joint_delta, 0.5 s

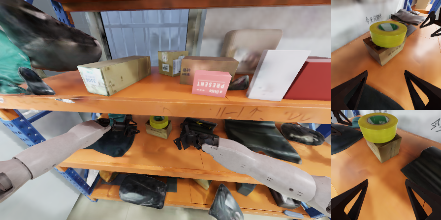R joints -45 -47 64 114 -79 -35 -32, 603 -40 102, 67 44 -59, 54 -84 -1, 88. L joints 62 59 -76 -78 57 6 46, 703 256 105, 36 -81 -46, -91 -41 -1, 89. Torso joints -431. Base. Camera 150 60 617, 83 -1 -55, -1 -100 0

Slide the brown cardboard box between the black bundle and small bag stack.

done
